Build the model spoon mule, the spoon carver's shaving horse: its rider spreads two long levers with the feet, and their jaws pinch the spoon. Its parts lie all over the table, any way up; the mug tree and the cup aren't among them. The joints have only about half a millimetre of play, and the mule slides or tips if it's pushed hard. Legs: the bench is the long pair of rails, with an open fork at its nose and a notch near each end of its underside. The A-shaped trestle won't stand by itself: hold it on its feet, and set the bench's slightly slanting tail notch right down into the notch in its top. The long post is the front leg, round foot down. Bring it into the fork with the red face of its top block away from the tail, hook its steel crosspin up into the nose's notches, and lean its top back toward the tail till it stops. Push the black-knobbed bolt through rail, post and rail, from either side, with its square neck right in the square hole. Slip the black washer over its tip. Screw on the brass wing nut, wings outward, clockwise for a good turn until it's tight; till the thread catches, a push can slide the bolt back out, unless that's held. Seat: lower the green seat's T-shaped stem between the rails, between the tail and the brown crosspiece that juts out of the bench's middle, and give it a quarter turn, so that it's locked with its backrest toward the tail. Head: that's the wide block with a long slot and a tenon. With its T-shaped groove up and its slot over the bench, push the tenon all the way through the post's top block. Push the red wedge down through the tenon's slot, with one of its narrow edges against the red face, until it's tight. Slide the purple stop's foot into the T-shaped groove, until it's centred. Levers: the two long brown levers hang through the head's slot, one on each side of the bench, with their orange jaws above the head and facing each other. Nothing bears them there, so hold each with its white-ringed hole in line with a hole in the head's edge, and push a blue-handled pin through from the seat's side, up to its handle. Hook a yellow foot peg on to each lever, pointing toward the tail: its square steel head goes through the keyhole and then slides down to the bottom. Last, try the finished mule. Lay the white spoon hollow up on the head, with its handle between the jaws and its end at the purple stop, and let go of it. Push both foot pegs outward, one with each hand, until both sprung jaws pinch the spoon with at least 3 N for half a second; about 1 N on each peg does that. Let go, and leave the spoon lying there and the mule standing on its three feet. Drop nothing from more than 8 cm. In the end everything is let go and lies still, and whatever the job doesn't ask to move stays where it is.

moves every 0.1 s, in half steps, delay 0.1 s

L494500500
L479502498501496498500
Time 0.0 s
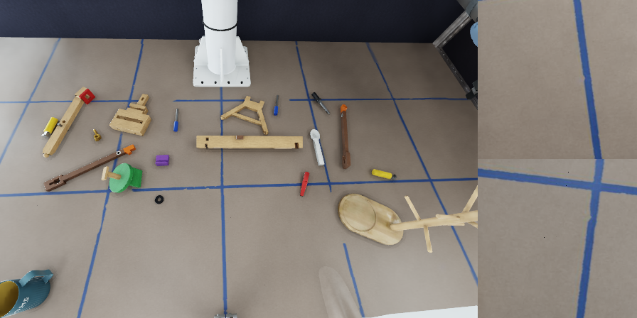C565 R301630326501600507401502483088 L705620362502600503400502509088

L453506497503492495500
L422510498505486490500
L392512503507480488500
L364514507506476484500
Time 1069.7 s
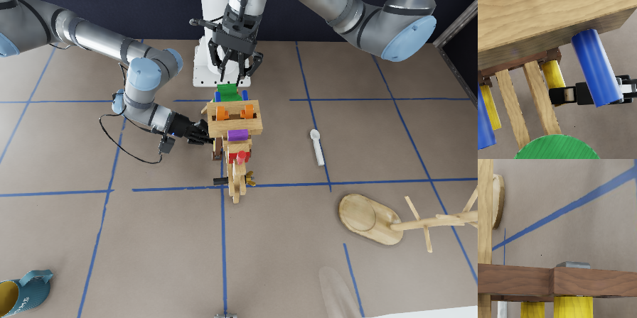C565 R494657339589544486455589500022 L501607359483598487403486522042

R498504499
R498504499
R498504499
R498502499
R496502501
R496502501
R496502501
R496502501
R496502499
R496502499
R498502499
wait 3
R500502500
R500504500
R501506502
R501508502
R501510502
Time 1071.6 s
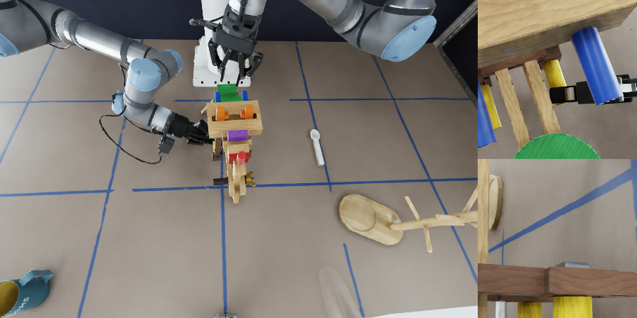C565 R493658339588545486455589500022 L501607359483598487403486522042

R499512502
R499512502
R499510502
R501510502
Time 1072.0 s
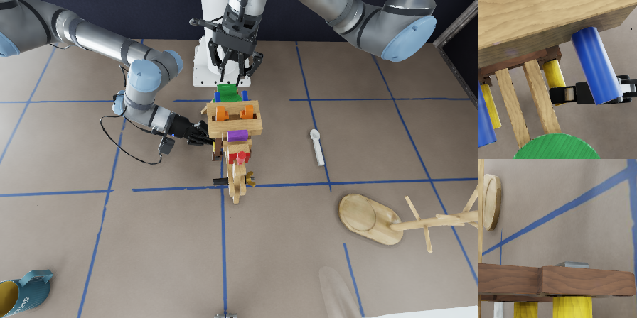C565 R493659339588545486455589500022 L501607359483598487403486522042

R501510502
R501510504
R501510504
R501510504
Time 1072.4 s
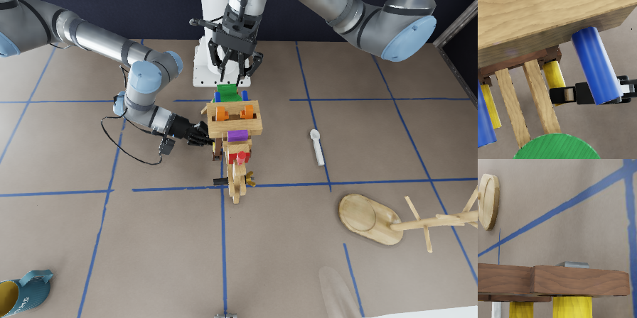C565 R493660339588545486455589500022 L501607359483598487403486522042

R501508504
R501506504
R501504502
hold
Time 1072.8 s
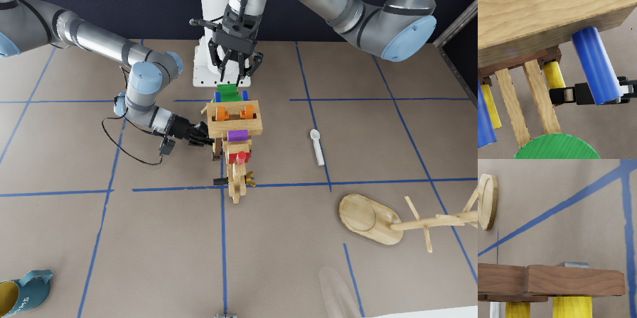C565 R493661339588545486455589500022 L501607359483598487403486522042

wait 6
R502500501
hold
R502500501501500498490
R502502501
hold
hold
hold
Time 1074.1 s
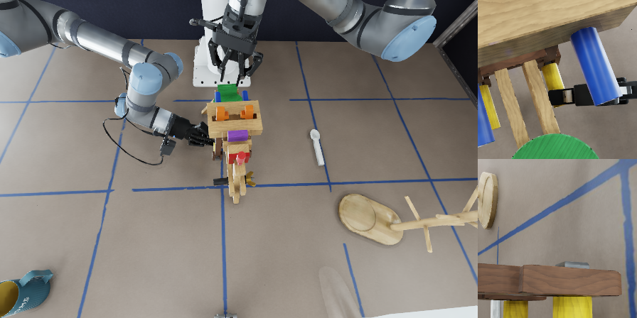C565 R493661339589544486456590500023 L501607359483598487403486522042

hold
hold
hold
R498500501500500500514
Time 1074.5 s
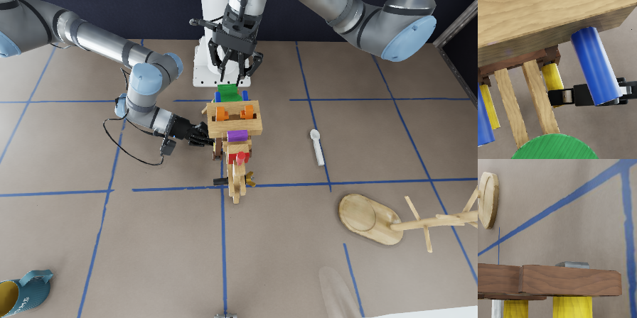C565 R494661339589544486456590500023 L501607359483598487403486522042

R498500501500500500511
R498500501500500500511
R498500501500500500511
R498500501498500501505
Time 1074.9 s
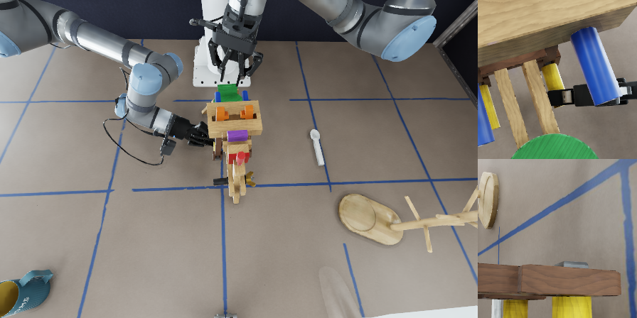C565 R493661339589544486456590501031 L501607359483598487403486522042

hold
hold
hold
hold
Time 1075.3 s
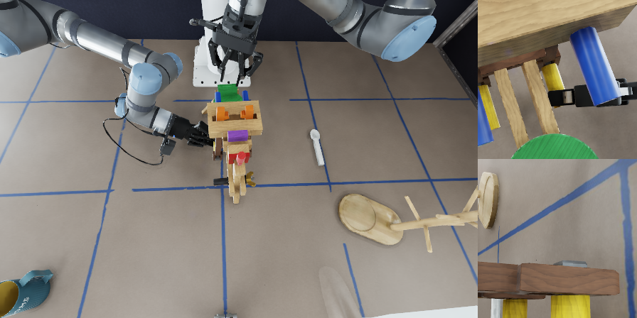C565 R493661339589544486456590500033 L501607359483598487403486522042

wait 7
R468486503
R408456513
R378440518
R391444514
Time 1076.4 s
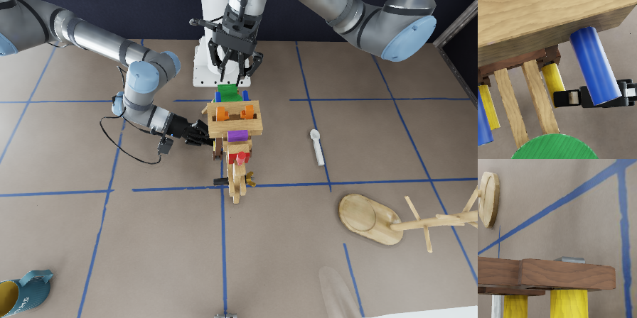C565 R490659340589544486456590500034 L501607359483598487403486522042

R421458509
R454474505
R475486501
R487494500
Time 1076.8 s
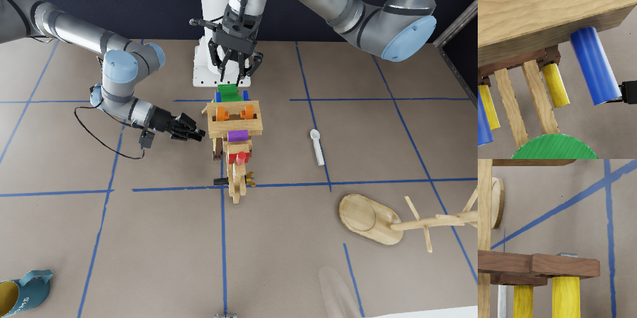C565 R479654342589544486456590500034 L501607359483598487403486522042

R493496498
R497498497
hold
hold
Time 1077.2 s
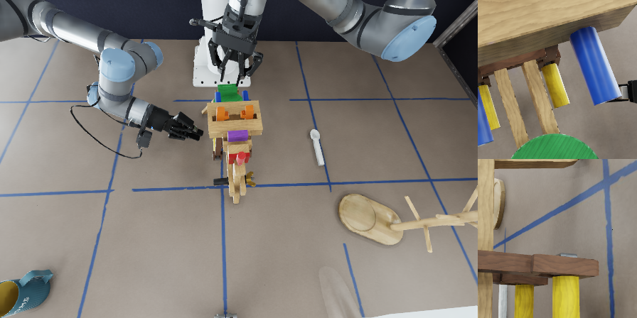C565 R478653342589544486456590500034 L501607359483598487403486522042

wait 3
L512508497502498499500
L545532489503496497500
L598566479507492494500
L662604470509486489500
L726632466511480486500
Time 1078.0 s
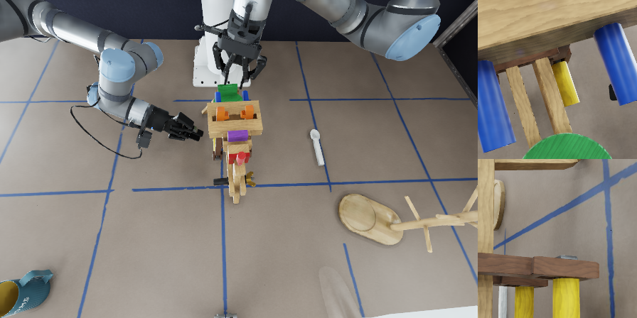C565 R478653341589544486456590500034 L506610358484598488403487520042

L694608473509484489500
L734614478511480488500
L766612490512478486500
L718588496509482489500
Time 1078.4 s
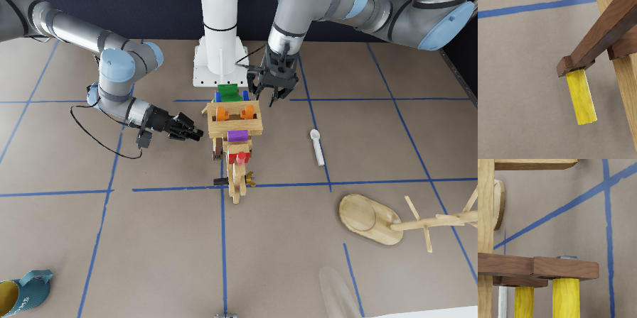C565 R478653341589544486456590500034 L531625354490599492401491513042

L747586508511480488500
L757578522512478490500
L704558521510482493500
L707550528510482493500
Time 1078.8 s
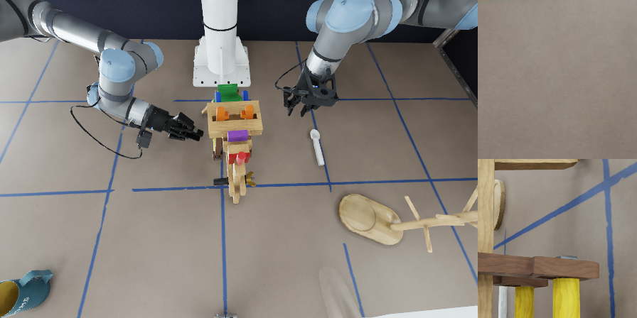C565 R478653342589544486456590500034 L561636355496600496400496504042

L685538533508484493500
L653528530507486494500
L609518524505490496500
L567510515503494497500
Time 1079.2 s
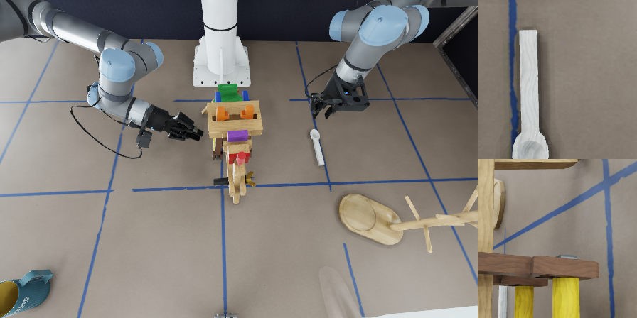C565 R478653342589544486456590500034 L583641358499600499400499497042

L536504508
L518502503
L509500502
L504500501
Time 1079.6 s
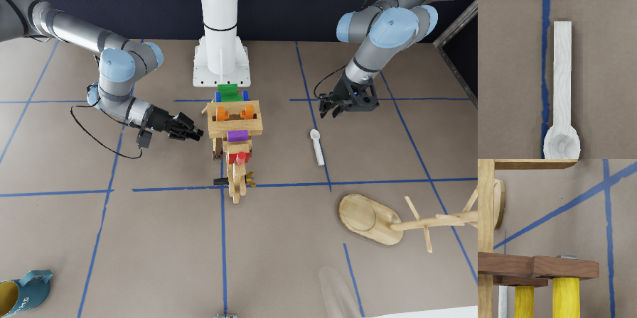C565 R478653342589544486456590500034 L589642359500600500400500495042

hold
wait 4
L497514490
L499554469
L499602442
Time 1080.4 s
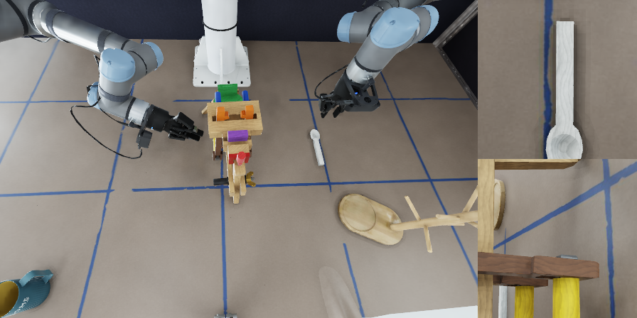C565 R478653342589544486456590500034 L590643359500600500400500495042

L501644420
L503662413
L503644426
L504604449
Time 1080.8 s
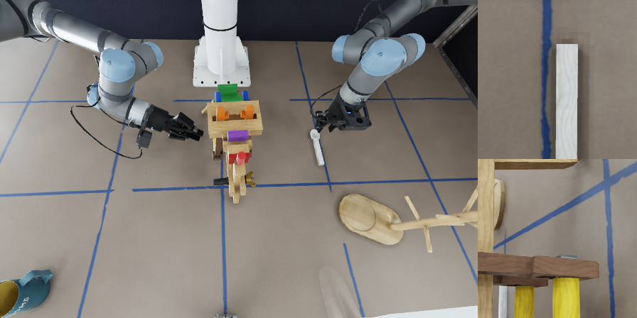C565 R478653342589544486456590500034 L590657351500600500400500495042

L501564468
L500536485
L498518492
L498510499
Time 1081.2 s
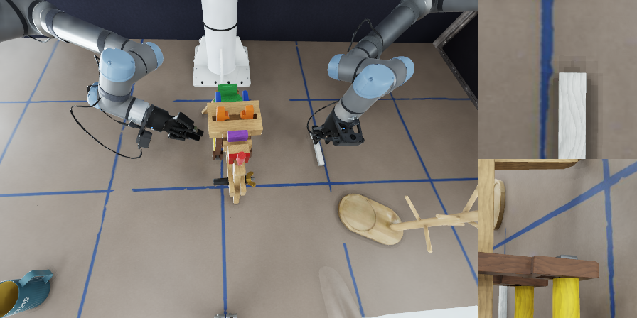C565 R478653342589544486456590500034 L591667346500600500400500495042

L498506499
L498504501
hold
hold
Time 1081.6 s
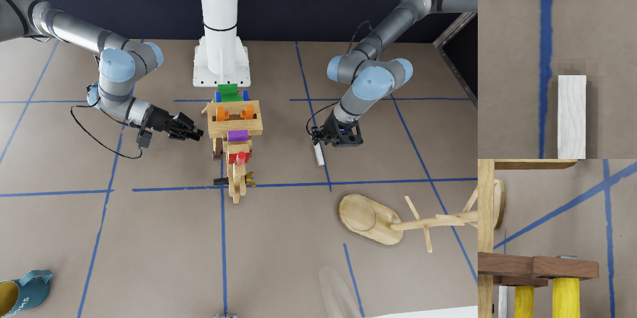C565 R478653342589544486456590500034 L590668346500600500400500495042

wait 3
L500504500
L500510500
L500518500
L500526500
L500530500
L500534500
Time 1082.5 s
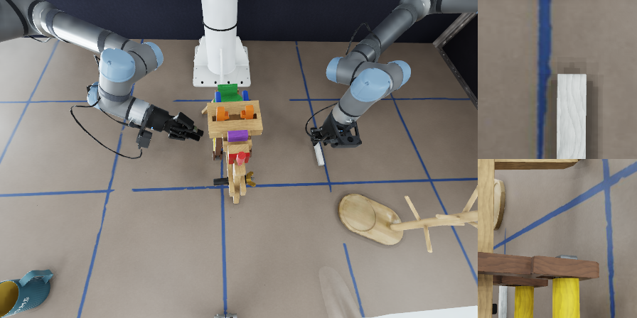C565 R478653342589544486456590500034 L590670346500600501400500495042

L500530500
L500524500
L500518500
L500514500
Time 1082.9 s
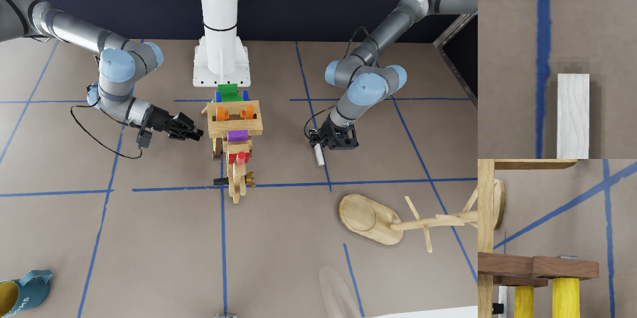C565 R478653342589544486456590500034 L590673346500600501400500495042

L500510500
L499506498
L499504498498502501460
L499502498498502501460
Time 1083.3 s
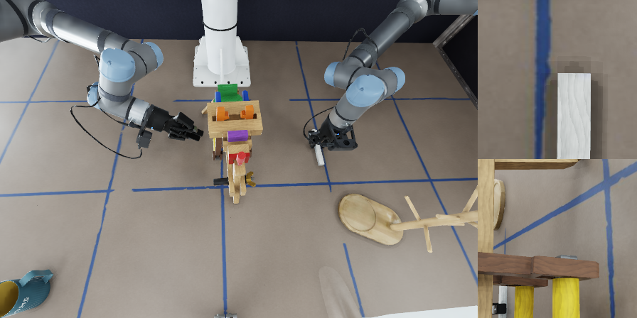C565 R478653342589544486456590500034 L590674346500600500400500495042

L500502500500502500460
hold
L502500501500500500466
L502500501500500500482
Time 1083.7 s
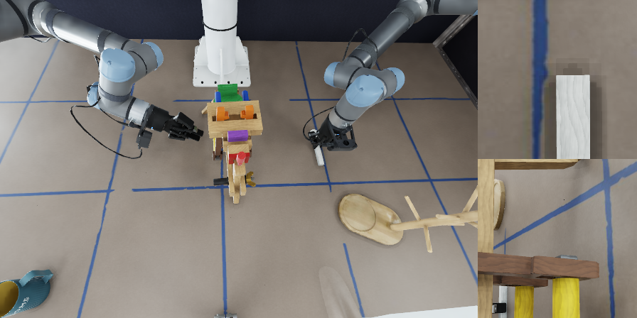C565 R478653342589544486456590500034 L590675346500600500400500496018

L502500501500500500482
L502500501500500500482
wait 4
L500494500
L500486500
L500476500
L499466498
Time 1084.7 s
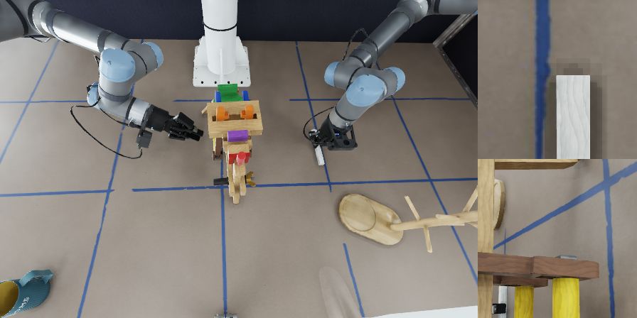C565 R478653342589544486456590500034 L590674346500600500400500496018

L499460496
L501458496
L501458496
L501460496
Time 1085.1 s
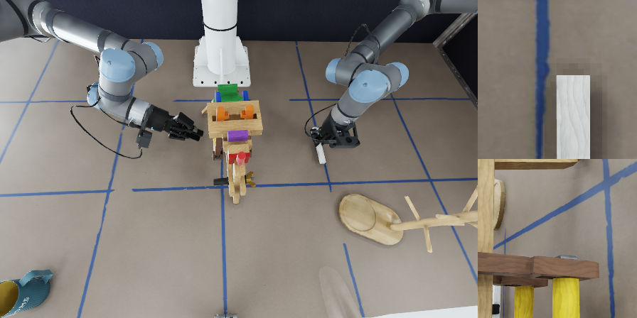C565 R478653342589544486456590500034 L590670346500600500400500496018

L499464496
L499468496
L499476496
L499484498
